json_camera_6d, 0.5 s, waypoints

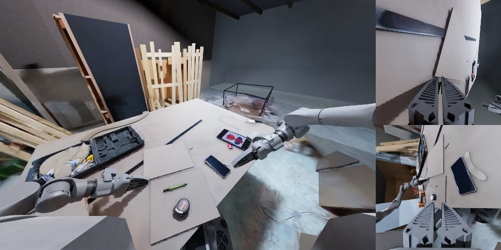R 244 202 540, -82 57 7, 49 64 59, 23. L -238 322 601, 60 29 75, 50 -86 -7, 8. Base. Camera 612, -1 -84 -55
{"right": {"position": [0.244, 0.202, 0.540], "rotation": [-0.289, -0.519, 0.804, 0.491, 0.641, 0.590], "gripper": 0.023}, "left": {"position": [-0.238, 0.322, 0.601], "rotation": [-0.626, -0.418, 0.658, 0.502, -0.862, -0.070], "gripper": 0.008}, "base": [0.000, 0.000, 0.000]}

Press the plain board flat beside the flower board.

{"right": {"position": [0.244, 0.202, 0.540], "rotation": [-0.289, -0.519, 0.804, 0.490, 0.642, 0.590], "gripper": 0.024}, "left": {"position": [-0.238, 0.323, 0.599], "rotation": [-0.626, -0.419, 0.658, 0.503, -0.862, -0.070], "gripper": 0.010}, "base": [-0.001, 0.000, 0.000]}
